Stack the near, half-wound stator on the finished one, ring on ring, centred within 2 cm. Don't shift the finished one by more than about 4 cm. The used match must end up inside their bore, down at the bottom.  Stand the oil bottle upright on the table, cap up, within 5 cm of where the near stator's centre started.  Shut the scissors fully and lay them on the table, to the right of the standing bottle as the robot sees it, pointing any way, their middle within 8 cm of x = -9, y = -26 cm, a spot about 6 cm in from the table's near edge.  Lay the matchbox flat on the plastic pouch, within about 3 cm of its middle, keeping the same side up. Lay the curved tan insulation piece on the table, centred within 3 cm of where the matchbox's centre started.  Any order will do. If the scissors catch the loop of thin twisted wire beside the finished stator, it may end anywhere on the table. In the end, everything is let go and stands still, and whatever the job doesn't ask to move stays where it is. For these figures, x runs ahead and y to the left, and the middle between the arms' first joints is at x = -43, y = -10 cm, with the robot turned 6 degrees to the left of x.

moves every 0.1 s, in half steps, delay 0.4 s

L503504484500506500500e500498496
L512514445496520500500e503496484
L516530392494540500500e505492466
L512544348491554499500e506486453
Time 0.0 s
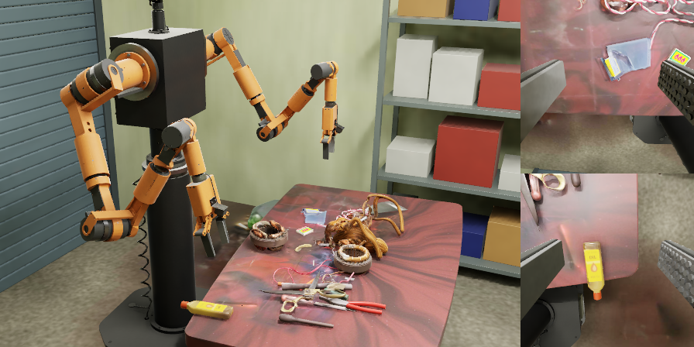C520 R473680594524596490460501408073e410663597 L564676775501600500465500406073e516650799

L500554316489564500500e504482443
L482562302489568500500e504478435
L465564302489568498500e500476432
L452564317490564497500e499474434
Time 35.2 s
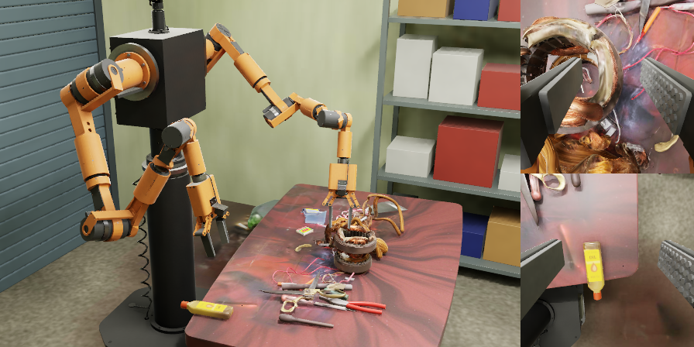C520 R473680594524596490460501408073e410663597 L560697670494593463401499515049e527624768

L475502501499506492500
L475502501499504492500
L475502501497504492500e478536510
L475502501497506492500e475538507
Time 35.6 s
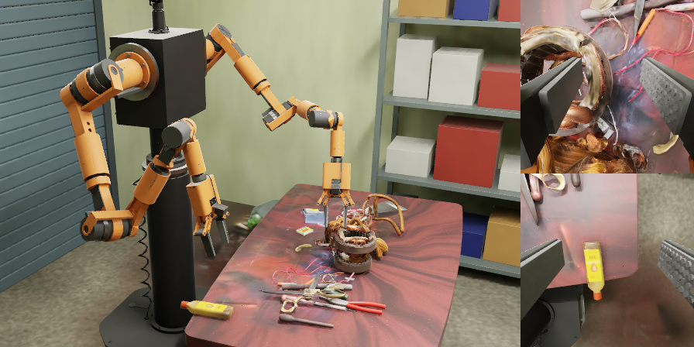C520 R473680594524596490460501408073e410663597 L556697670497592462402504518049e527628771

L475504501499506492500
L477506500499506492473
L479510501497506492473
L484518502497508491482e470538511
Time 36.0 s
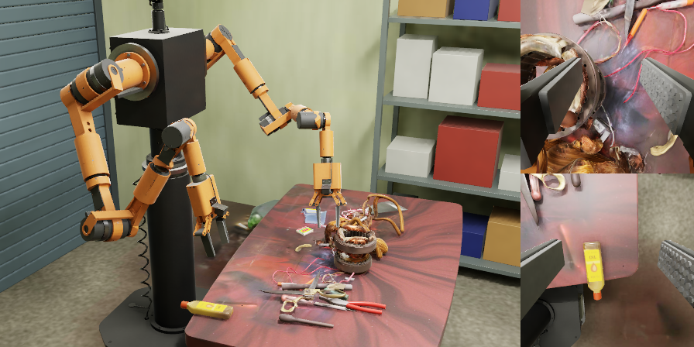C520 R473680594524596490460501408073e410663597 L551697670501592461403511521049e524634774

L486522503497510491500e466542511
L484524504495508493500
L486524503495508491500
L487524505497508491500
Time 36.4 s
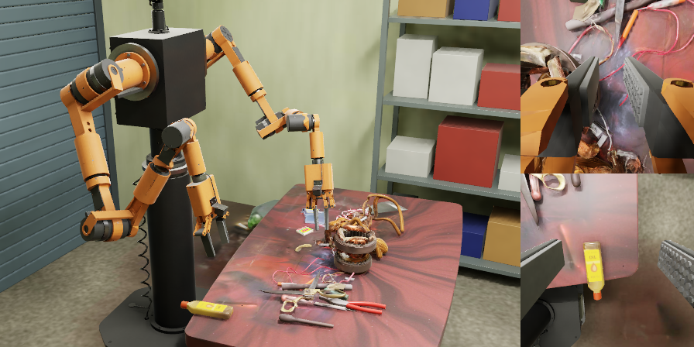C520 R473680594524596490460501408073e410663597 L546699670506591459405518526020e521640777

L487524505497508491500e466536511
L489524504497508492500e460536506
L488526502498506494500
L492524501
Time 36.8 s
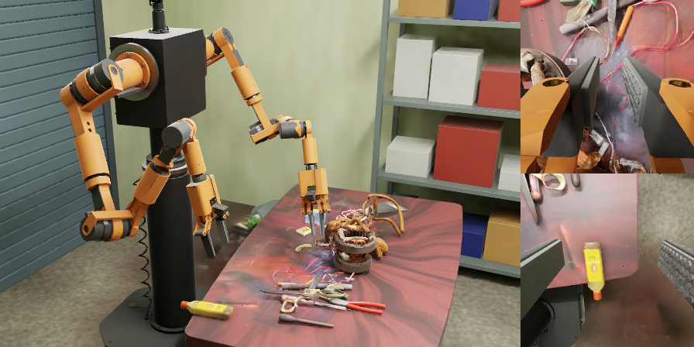C520 R473680594524596490460501408073e410663597 L543703670508589455408524531020e516646780

L494522500
L498516501e477514496
L498514501e475516494
L496516500
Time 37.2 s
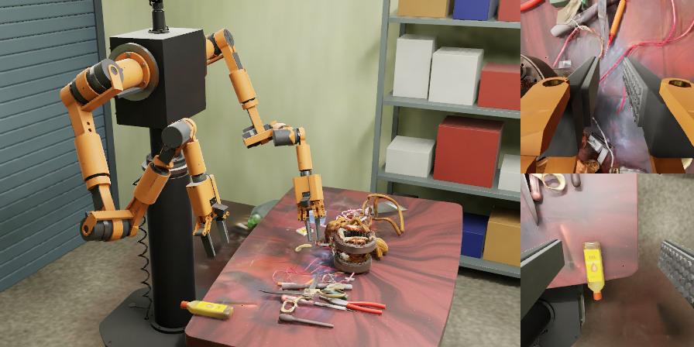C520 R473680594524596490460501408073e410663597 L541708671511587453412531536020e509653782

L498516501
L498510501
L498508501
L498512501
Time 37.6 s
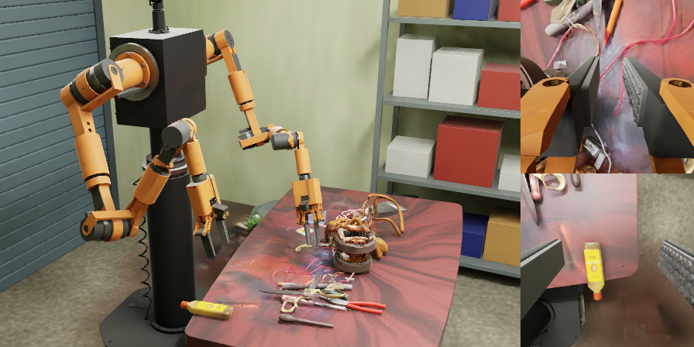C520 R473680594524596490460501408073e410663597 L540712671511587452412531536020e506655782

L498512501
L500510500e488508496
L499508498e485508495
L497508499
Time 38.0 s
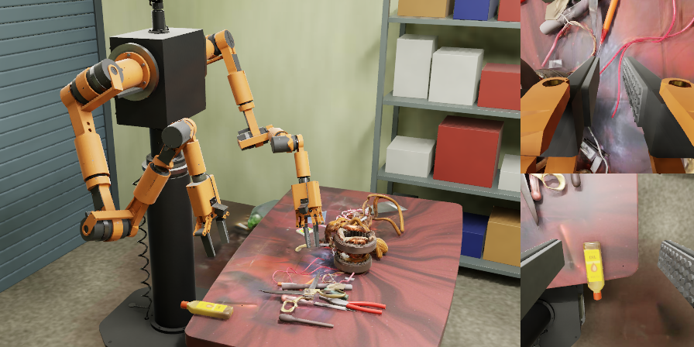C520 R473680594524596490460501408073e410663597 L540714671511587452412531536020e505656782

L498508501
L498508501
L498506501
L500506500
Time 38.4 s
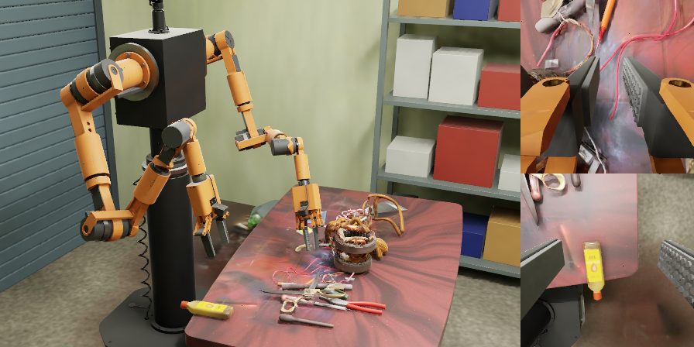C520 R473680594524596490460501408073e410663597 L540716671511587452412531536020e503657782

L500506500
L498506501
L500504500
L500504500
